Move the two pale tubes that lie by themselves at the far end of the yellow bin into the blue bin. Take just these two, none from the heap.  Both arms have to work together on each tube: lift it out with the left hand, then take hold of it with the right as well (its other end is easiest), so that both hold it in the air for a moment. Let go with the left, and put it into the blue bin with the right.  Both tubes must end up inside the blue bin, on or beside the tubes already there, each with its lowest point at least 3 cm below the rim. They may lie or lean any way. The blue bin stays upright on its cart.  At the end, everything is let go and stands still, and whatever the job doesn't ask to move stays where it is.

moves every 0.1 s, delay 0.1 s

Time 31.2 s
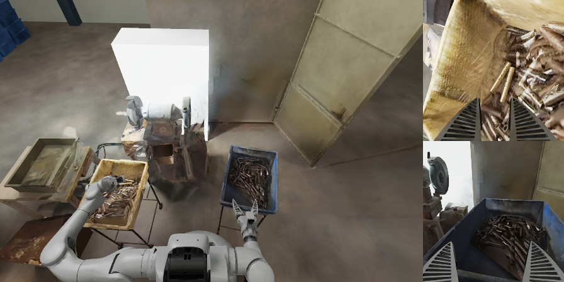C551 R555779366503533594600498497119e531732204 L345812411486584552534554423049e359709288

L488522533477510514500e520542575
L499526534477511513500e526536581
L504524535479511512500e532525582
L508515534485509509500e531512568
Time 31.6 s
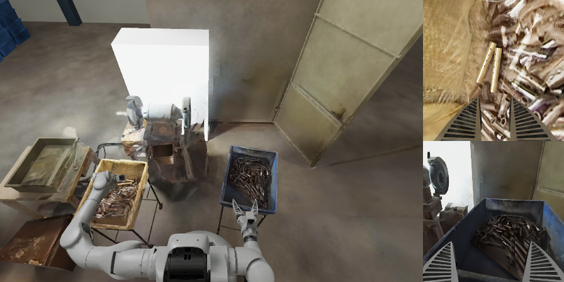C551 R555779366503533594600498497119e531732204 L338828413475593527518532407049e364720307

L509506529492506505500e525503549
L504504517496503502500
L502505508497502501500
L501503503
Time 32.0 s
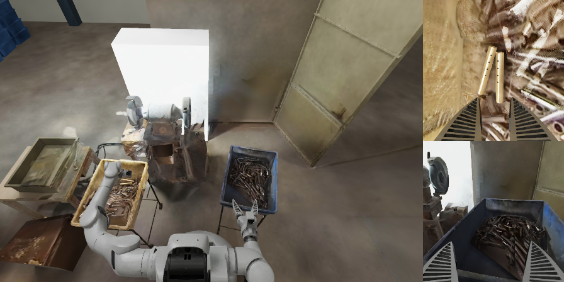C551 R555779366503533594600498497119e531732204 L340831420472594520511524404049e372722323

hold
hold
hold
L501503500499500500490
L501506501498499500490
